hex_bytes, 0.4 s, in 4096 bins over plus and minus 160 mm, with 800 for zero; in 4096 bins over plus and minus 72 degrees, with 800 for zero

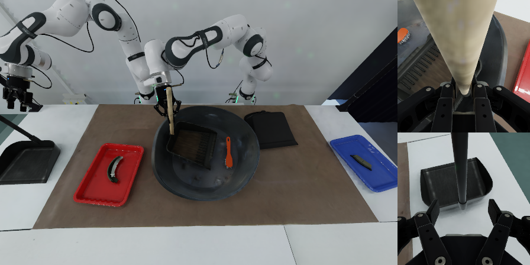R -920 566 535, -17 66 -73, -97 1 23, 74. L -120 552 468, 20 76 -62, -93 -5 -36, 21. Camera 803, 2 81 58, 100 -3 0

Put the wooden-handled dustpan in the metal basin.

80080080080080080027D7B180385B7FC7FE800FFE
